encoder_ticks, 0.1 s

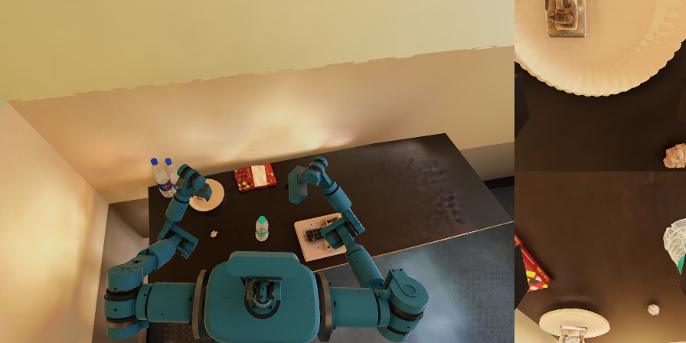R joints 155 -98 51 76 53 -111 -30, 508 -111 177, 1 35 -94, -100 0 -1, 72. L joints -124 -95 119 -106 -12 130 -22, 514 303 133, 14 -3 -99, -26 -97 -1, 72. Camera -113 15 1344, 54 1 -84, 3 -100 0
3806,929,2633,2909,2652,790,1705,72,642,962,3404,841,1912,3523,1802,72

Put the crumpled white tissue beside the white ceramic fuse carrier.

3806,926,2632,2907,2652,792,1702,72,700,918,3493,847,1914,3594,1873,72
